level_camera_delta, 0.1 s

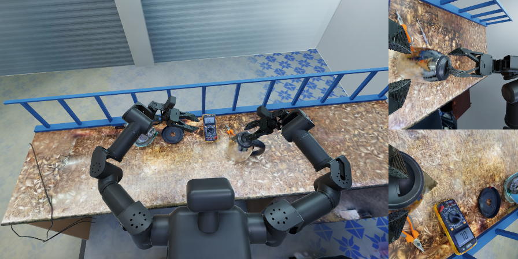R 261 1013 645, -64 76 14, 21 0 98, 49. L -4 911 637, 89 46 -3, -4 1 -100, 40. Camera 1226, -2 83 56, 100 3 0

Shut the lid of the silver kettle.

R503503504500501500501 L500500500500500500499
